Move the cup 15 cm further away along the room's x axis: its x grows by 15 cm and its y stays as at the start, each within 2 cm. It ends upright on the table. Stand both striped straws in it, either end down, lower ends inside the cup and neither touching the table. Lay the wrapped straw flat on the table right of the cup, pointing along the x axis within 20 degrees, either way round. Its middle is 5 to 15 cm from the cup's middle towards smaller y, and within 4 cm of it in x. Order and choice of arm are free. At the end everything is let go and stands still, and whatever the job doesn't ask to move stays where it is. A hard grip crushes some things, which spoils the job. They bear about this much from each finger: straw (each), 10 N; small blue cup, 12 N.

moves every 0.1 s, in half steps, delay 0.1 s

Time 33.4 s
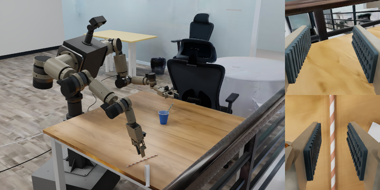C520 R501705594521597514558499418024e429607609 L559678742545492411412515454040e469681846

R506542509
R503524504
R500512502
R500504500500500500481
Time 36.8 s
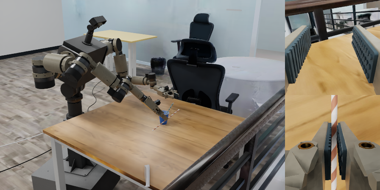C520 R537675647569570517535487407005e429586615 L559678742545492411412515454040e469681846

R528466596505502471500
R526466603504502467500
R518466615505500464500
R511466624507494460500
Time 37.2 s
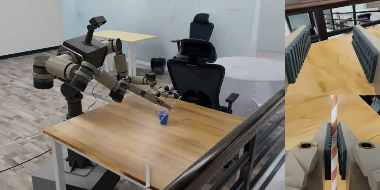C520 R543666668585550516529481406005e433598616 L559678742545492411412515454040e469681846

R502470620507490460500e523588534
R491474614505488462500
R482480601505486464500
R477488592508484468500
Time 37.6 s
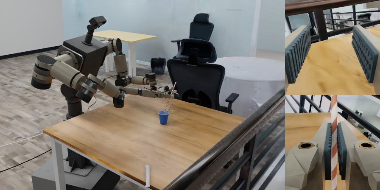C520 R543659694595520525529475408005e438615624 L559678742545492411412515454040e469681846

R472496579507482472500e507544535
R468502569507480474500e504530534
R470518557506480478500
R472536544505484485500
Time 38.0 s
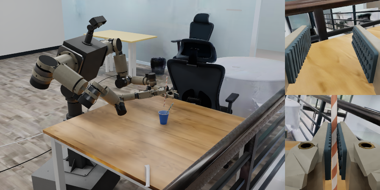C520 R537658711592497539537474411005e439627631 L559678742545492411412515454040e469681846

R485558519503492493500
R496576501
R499576496
R499576496
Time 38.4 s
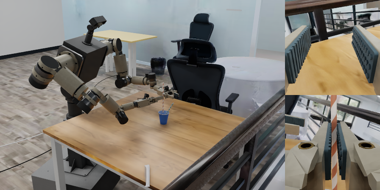C520 R534671714589492544540473412005e437637637 L559678742545492411412515454040e469681846

R498562498
R498550498
R500526498
R500504502
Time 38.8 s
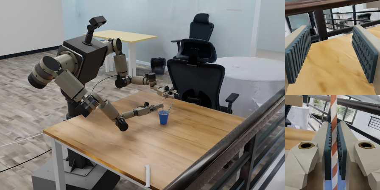C520 R534683713590492544540473412005e435645642 L559678742545492411412515454040e469681846

R500500502
hold
hold
R500500500500500500535
R500500500500500500535
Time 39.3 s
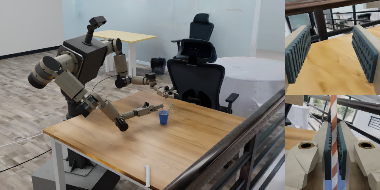C520 R534684713590492544540473413010e435645642 L559678742545492411412515454040e469681846

R478496490500500500524
R456492480500500500507
R438490465501502504537
R424488453501502508537
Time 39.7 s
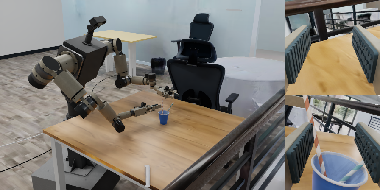C520 R527682710590492544540474412045e433644634 L559678742545492411412515454040e469681846

R447500414504506524525
R473512381505510540507
R485510368505514538500
R491508365504516534500
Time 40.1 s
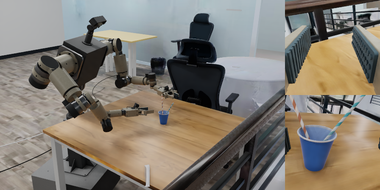C520 R517683690592510539540486409075e428634613 L559678742545492411412515454040e469681846

R491510367504516532500
R493508367504518530500
R493508367504522530500
R493506365503524528500
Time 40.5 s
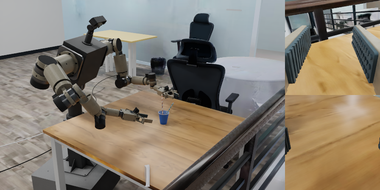C520 R515686661591533527529498404075e419618597 L559678742545492411412515454040e469681846

R493506367503524526500
R493504367503526526500
R491504367501530524500
R489504368500532522500
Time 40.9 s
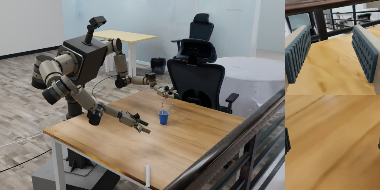C520 R513688631585552510508505400075e410605589 L559678742545492411412515454040e469681846

R487504368500532520500
R489504368499534518500
R488506370499540518500
R488508370497542517500
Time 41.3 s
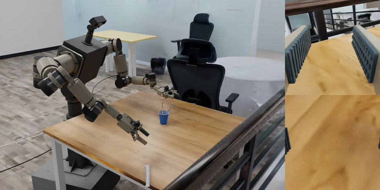C520 R510690601575565488480505402075e408594589 L559678742545492411412515454040e469681846

R490514382496542513500
R491522390498542511500
R499528429499526506500
R505530464498512502500
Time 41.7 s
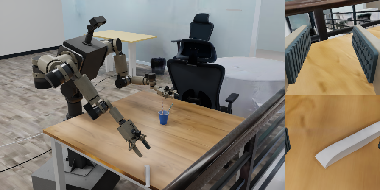C520 R508695574560572465449500414075e415590597 L559678742545492411412515454040e469681846

R503518483500506502500
R502504498
hold
hold
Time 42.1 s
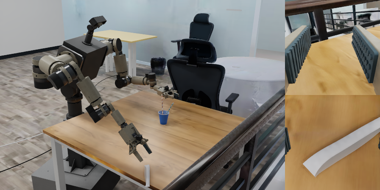C520 R508697572558572463446500416075e417592598 L559678742545492411412515454040e469681846

hold
R511510484500498500481
R524522467500496500481
R537534448500494500486
R547542434498492498500
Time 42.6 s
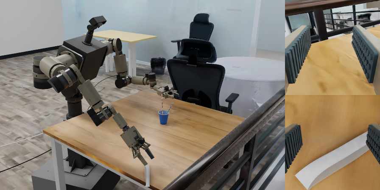C520 R512701567559572465449500414057e418598597 L559678742545492411412515454040e469681846

R539546440498494498500
R530548452500494500500
R508536478
R486526503
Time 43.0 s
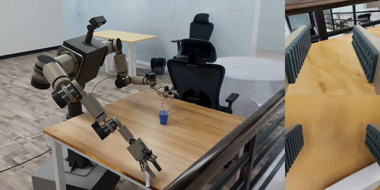C520 R520710556562571467453500411056e419614596 L559678742545492411412515454040e469681846

R474512513500508500500
R463504517500514500500
R452500527500524500500
R444500535500534500500
